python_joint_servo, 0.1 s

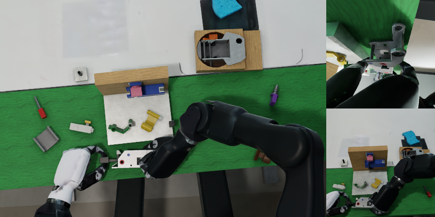R joints -84 -19 113 20 -96 -2 -63, 336 62 27, 19 68 -70, -98 15 -12, 44, tips 6 90 174, 8 152 188, -6 94 121, -25 98 124, -43 98 120. L joints 1 9 12 -36 49 11 -58, 336 169 26, 5 -71 -70, 100 2 6, 15, tips 4 119 162, 5 160 167, 14 113 108, 34 116 106, 51 119 104. Camera 306 23 1218, 13 -1 -99, -5 -100 0
right.servo_j([-1.465, -0.337, 1.974, 0.345, -1.670, -0.030, -1.091])
right.gripper.move(0.044)
right.move_thumb(0.006, 0.090, 0.174)
right.move_index(0.008, 0.152, 0.188)
right.move_middle(-0.006, 0.094, 0.121)
right.move_ring(-0.025, 0.098, 0.124)
right.move_little(-0.043, 0.098, 0.120)
left.servo_j([0.016, 0.152, 0.206, -0.623, 0.853, 0.188, -1.013])
left.gripper.move(0.015)
left.move_thumb(0.004, 0.119, 0.162)
left.move_index(0.005, 0.160, 0.167)
left.move_middle(0.014, 0.113, 0.108)
left.move_ring(0.034, 0.116, 0.106)
left.move_little(0.051, 0.119, 0.104)

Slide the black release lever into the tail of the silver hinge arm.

right.servo_j([-1.465, -0.337, 1.974, 0.347, -1.670, -0.029, -1.090])
right.gripper.move(0.000)
left.servo_j([0.002, 0.177, 0.206, -0.607, 0.810, 0.168, -1.029])
left.gripper.move(0.000)
